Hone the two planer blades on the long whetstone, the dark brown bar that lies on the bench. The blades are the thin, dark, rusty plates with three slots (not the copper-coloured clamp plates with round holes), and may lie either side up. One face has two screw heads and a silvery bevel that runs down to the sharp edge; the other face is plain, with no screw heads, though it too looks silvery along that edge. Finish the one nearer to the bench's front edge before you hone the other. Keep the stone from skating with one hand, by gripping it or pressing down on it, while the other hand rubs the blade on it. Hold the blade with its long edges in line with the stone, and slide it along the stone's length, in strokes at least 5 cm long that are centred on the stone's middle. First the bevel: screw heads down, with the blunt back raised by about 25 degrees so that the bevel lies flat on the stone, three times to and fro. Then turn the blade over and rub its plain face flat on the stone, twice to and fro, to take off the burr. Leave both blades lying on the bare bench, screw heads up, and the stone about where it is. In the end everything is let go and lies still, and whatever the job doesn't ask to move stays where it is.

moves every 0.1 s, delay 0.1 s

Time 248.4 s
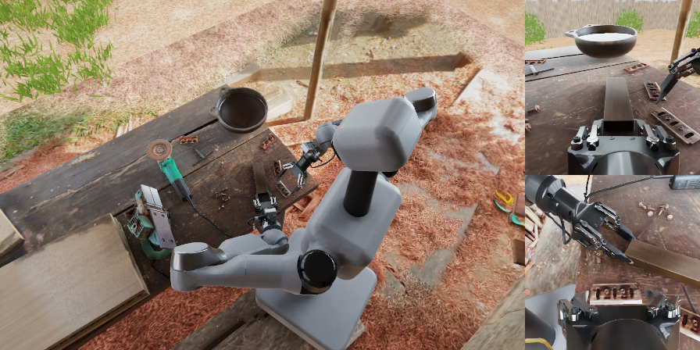C559 R525808412446573458439500579087e650723455 L501805410484541590599501517046e452722302

R499505499
R499504498
R499502499
hold
hold
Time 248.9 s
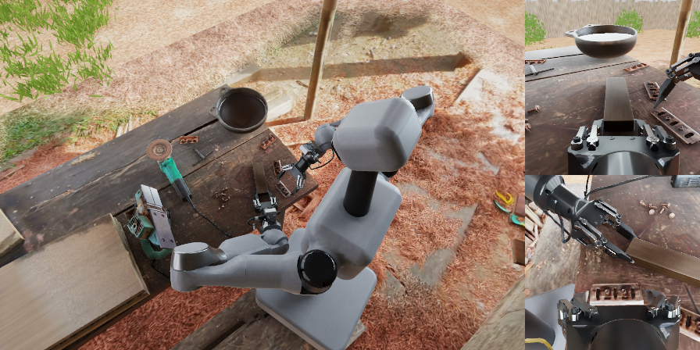C559 R524809412446573458439500579087e649722457 L501805410484541590599501517046e452722302

hold
R502501501
R503501502500499500500
R503501502
R501500501
hold
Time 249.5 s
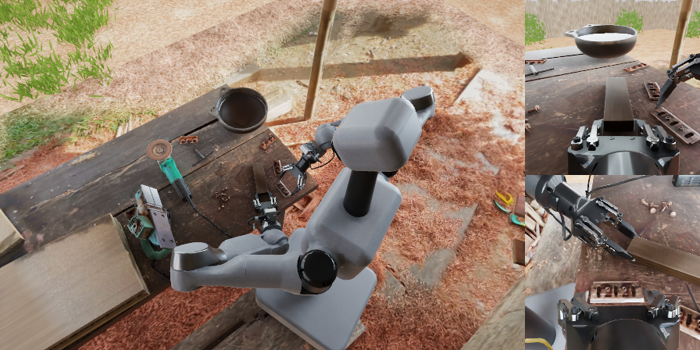C559 R525810412447573458438500579087e649722456 L501805410484541590599501517046e452722302

hold
hold
R500499500500500500474
R500500500500500500474
R500500500500500500480
R500500500500500500480
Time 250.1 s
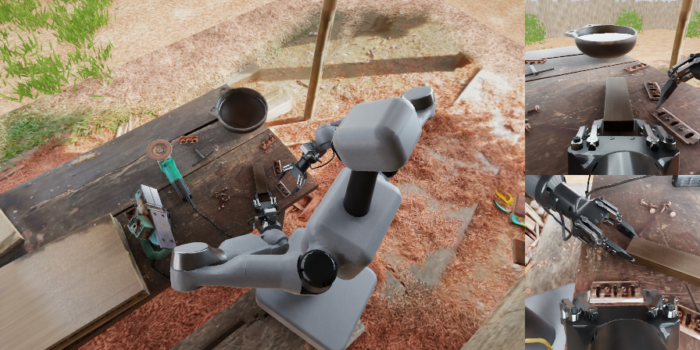C559 R525810412447573458438500579083e649722456 L501805410484541590599501517046e452722302

R500500500500500500480
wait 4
R500494500
R500488500
R495486503499502501490
R491488505499504501490
R490490508499504501490
R489489508499504502490
